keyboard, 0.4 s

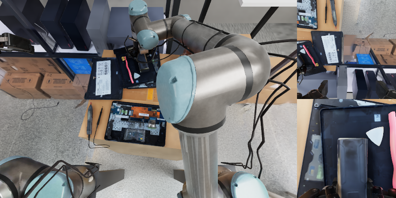R -41 716 571, 0 100 0, -97 0 -22, 52. L -373 339 299, -2 88 48, -100 -2 -1, 88. Camera 759, 0 92 40, 100 0 0

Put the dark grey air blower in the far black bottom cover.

R> r2 z16
